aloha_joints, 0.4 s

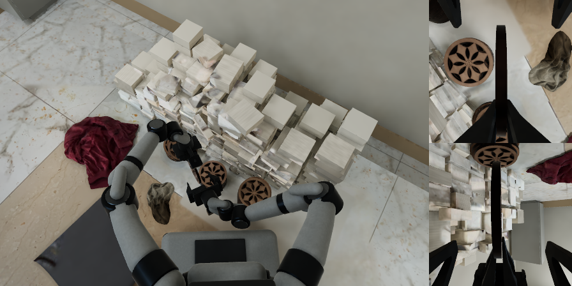R joints -75 27 -114 -117 -100 28 -57, 368 80 300, 79 38 -48, -42 91 2, 88. L joints -71 30 -72 -62 1 -45 -82, 451 114 310, -28 -12 -95, -43 90 1, 9. Camera 44 42 1382, 41 -2 -91, -2 -100 1
[-1.244, 0.522, -1.254, -1.086, 0.013, -0.779, -1.432, 0.10, -1.316, 0.471, -1.995, -2.036, -1.750, 0.482, -0.995, 0.97]

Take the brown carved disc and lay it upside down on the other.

[-1.251, 0.563, -1.279, -1.122, -0.040, -0.747, -1.283, 0.00, -1.252, 0.524, -1.981, -2.076, -1.784, 0.525, -1.044, 1.00]
